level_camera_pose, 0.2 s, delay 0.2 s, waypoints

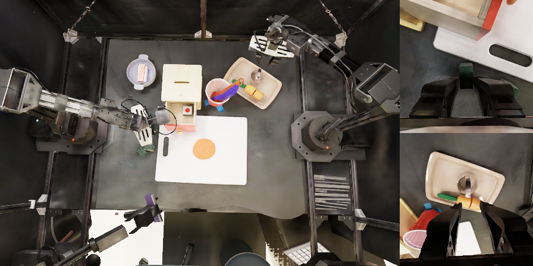R 234 874 441, -1 100 -1, 96 0 -28, 29. L -204 986 212, 19 98 7, 29 2 -96, 20. Camera 1019, -1 98 20, 100 1 0
R559718360499600499596500472029 L449746303519598507529502404020

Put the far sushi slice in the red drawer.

R558718360500600499596500472029 L449735303519598506531500405000
